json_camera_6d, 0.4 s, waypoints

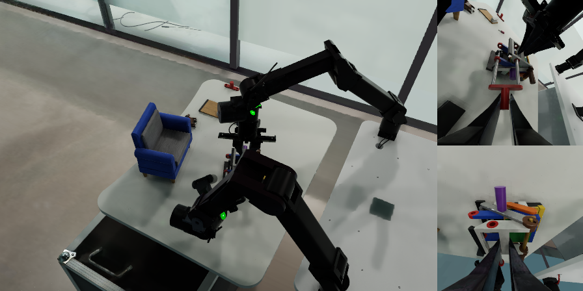R 84 37 1218, 0 78 62, 99 7 -8, 14. L 32 147 1150, 39 -36 85, 79 -34 -51, 15. Camera 1024, 0 -66 -75
{"right": {"position": [0.084, 0.037, 1.218], "rotation": [0.108, -0.617, 0.780, 0.994, 0.068, -0.084], "gripper": 0.014}, "left": {"position": [0.032, 0.147, 1.150], "rotation": [-0.473, -0.868, -0.149, 0.791, -0.345, -0.506], "gripper": 0.015}}

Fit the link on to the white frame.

{"right": {"position": [0.084, 0.037, 1.218], "rotation": [0.109, -0.616, 0.780, 0.994, 0.069, -0.084], "gripper": 0.000}, "left": {"position": [0.033, 0.138, 1.158], "rotation": [-0.472, -0.869, -0.148, 0.792, -0.344, -0.505], "gripper": 0.000}}
